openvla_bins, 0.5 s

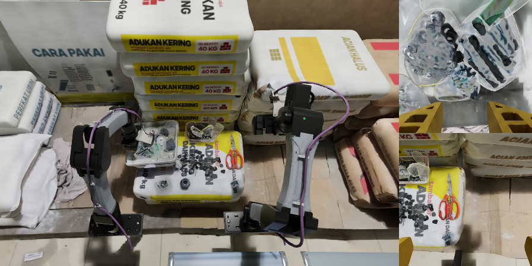R 250 -25 766, -1 1 100, 100 -2 1, 93. L -302 54 1048, -2 53 84, -11 84 -53, 34. Camera 1036, 2 -48 -88

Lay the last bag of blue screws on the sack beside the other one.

128 128 128 128 128 128 255 129 139 147 130 128 126 94
